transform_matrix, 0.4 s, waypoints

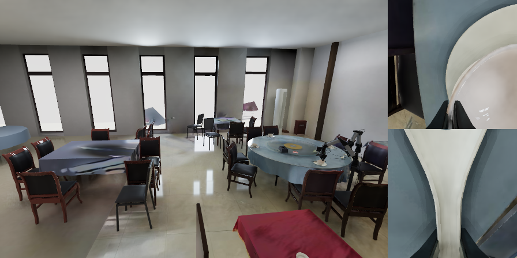R 93 -134 -63, -12 3 -99, -75 -65 7, 16. L 380 602 12, -14 52 -84, 59 -64 -49, 6. Camera 17 3953 1235, 67 -69 -25, -72 -70 0
right matrix: 0.645 -0.755 -0.116 0.093 -0.758 -0.652 0.029 -0.134 -0.098 0.069 -0.993 -0.063; gripper: 0.016
left matrix: 0.795 0.591 -0.138 0.380 0.566 -0.639 0.521 0.602 0.220 -0.492 -0.843 0.012; gripper: 0.006

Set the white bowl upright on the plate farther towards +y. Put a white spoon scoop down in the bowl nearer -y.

right matrix: 0.639 -0.760 -0.123 0.096 -0.762 -0.646 0.032 -0.139 -0.104 0.073 -0.992 -0.025; gripper: 0.000
left matrix: 0.755 0.655 -0.006 0.373 0.608 -0.698 0.379 0.609 0.244 -0.290 -0.925 0.022; gripper: 0.000
